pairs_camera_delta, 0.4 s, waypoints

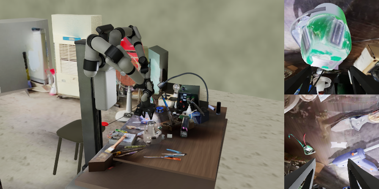R 35 144 1759, 11 87 48, -84 -18 51, 48. L 62 7 2023, 24 92 30, 13 -34 93, 59. Camera 823, 0 -94 -34

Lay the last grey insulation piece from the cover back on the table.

R: position x=+0 y=+0 z=+0 rotation rx=-0.1 ry=+0.5 rz=+0.6 grip=+1 | L: position x=+1 y=-13 z=-6 rotation rx=-0.3 ry=+0.1 rz=-0.6 grip=+1
